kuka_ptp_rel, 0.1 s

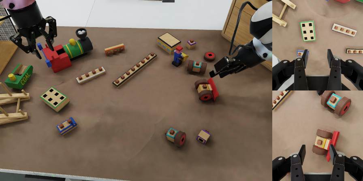R joints 0 0 4 -131 43 133 -44, 537 -228 114, 10 54 -83, 40 -79 -47, 53. L joints 5 -14 -10 -121 -3 107 -55, 480 355 251, 0 0 -100, 80 -60 0, 45. Camera -7 -2 703, 61 9 -79, 9 -100 -4

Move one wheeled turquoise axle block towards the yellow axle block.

R: PTP_REL {A1 0.51, A2 1.14, A3 0.19, A4 1.85, A5 -3.28, A6 0.02, A7 -0.19}
R: GRIP(53.6)
L: GRIP(44.9)
